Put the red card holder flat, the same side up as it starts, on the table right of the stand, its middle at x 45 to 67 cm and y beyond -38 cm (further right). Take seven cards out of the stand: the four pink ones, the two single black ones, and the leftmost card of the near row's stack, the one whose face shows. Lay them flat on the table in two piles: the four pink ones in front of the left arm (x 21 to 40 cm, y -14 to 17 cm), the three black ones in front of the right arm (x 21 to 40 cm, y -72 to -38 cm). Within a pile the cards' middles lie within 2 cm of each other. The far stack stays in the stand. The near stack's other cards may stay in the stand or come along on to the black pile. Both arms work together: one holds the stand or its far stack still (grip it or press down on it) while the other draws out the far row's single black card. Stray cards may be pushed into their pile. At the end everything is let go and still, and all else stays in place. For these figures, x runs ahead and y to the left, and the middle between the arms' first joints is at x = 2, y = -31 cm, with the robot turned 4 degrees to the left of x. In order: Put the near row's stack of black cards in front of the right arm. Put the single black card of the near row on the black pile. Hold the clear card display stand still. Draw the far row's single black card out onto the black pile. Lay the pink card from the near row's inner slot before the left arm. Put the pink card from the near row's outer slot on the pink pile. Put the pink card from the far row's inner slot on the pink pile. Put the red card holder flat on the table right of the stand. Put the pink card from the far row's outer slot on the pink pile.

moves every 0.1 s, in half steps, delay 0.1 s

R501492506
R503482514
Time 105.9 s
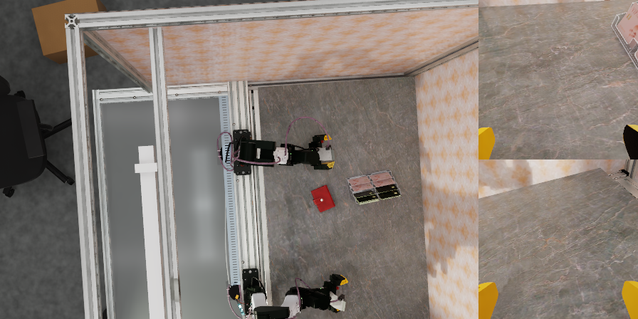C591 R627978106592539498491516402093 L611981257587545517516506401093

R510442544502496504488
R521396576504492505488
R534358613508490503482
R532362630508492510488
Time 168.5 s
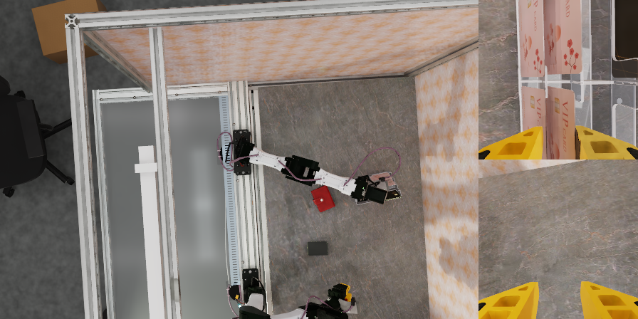C591 R626960113574559533522525406031 L649984219540592502521493402021

L483502504502500508492
L486500503501500506494
L489500503501500506485
L489498503501500506488
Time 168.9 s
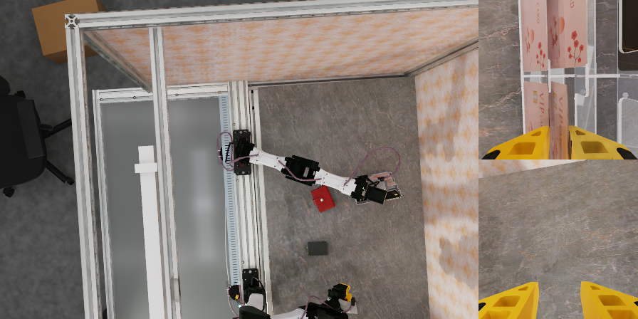C591 R626960113574559533522525406031 L647984219538593503521494402007

L492498502
L497496501
L498488499498500499500
L500480500
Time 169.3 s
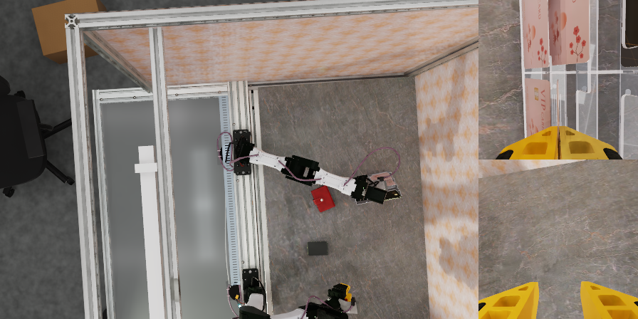C591 R626960113574559533522525406031 L647984219537593503521495402000

L504448498495500490500
L505416496494500482500
L506396494492500479500
L509378494491500473500
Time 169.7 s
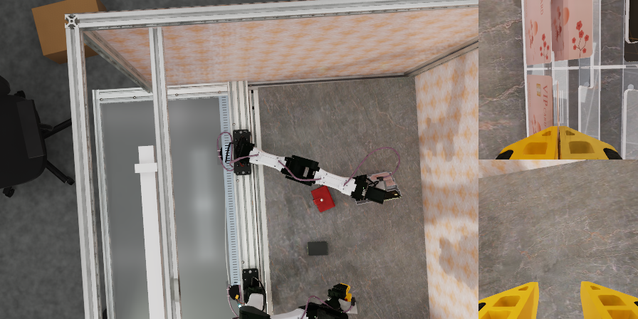C591 R626960113574559533522525406031 L646984220535593503521496402000

L509388496490500475500
L506408499491500480500
L481424512483500485500
L456430522472502488500
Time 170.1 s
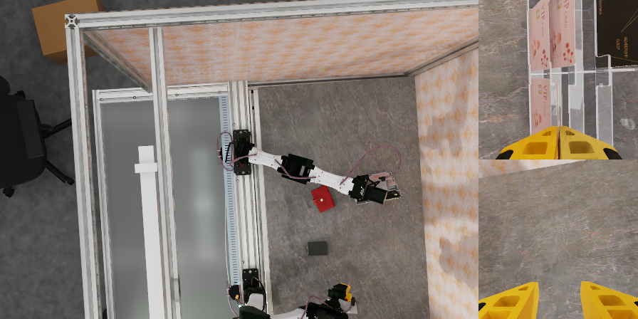C591 R626960113574559533522525406031 L646973220542591501520492402000

L418434546456502487500
L407432560440502479500
L397438564429502475500
L400442556425506470500
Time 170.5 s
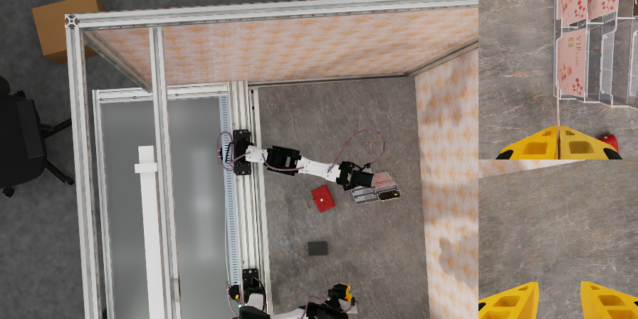C591 R626960113574559533522525406031 L627971231537592488525478406000

L403460543423510469500
L401478538423514469500
L416514526430516469500
L431540516440518468500
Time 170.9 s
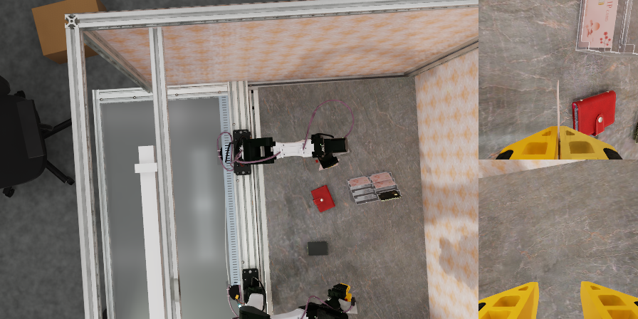C591 R626960113574559533522525406031 L608972243541584464529450418000

L466554498457518467500
L495554490472516466500
L518538485483514466500
L523524489490510470500
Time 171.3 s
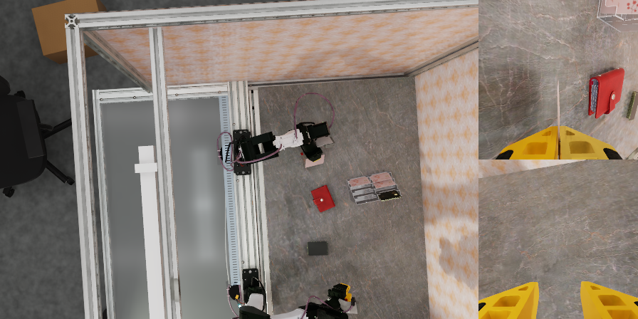C591 R626960113574559533522525406031 L595987247542571444527431433000

L526498495495508471500
L524486496495506474500
L518484494494506480500
L509486494493504484500
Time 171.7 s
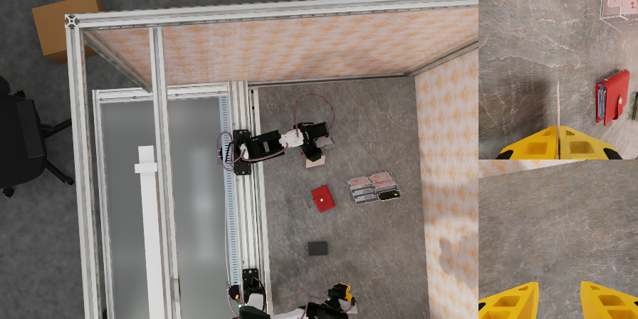C591 R626960113574559533522525406031 L597990247545568443521429433000

L507488493494504487500
L504488493494504487500
L506488494495504490500
L505490496495502492500
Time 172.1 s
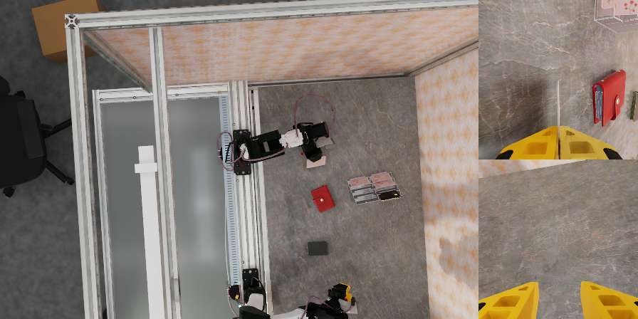C591 R626960113574559533522525406031 L598989246547566441518428433000

L506492499497502493500
L502496501
L500498500
hold
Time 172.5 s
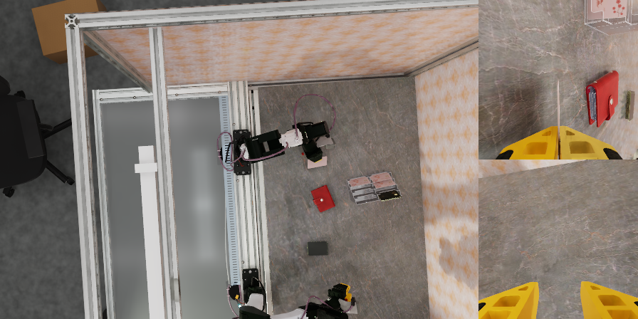C591 R626960113574559533522525406031 L599988246548563439515426435000

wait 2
L503504499
L506508501
L511520502
L514532499
L513530501
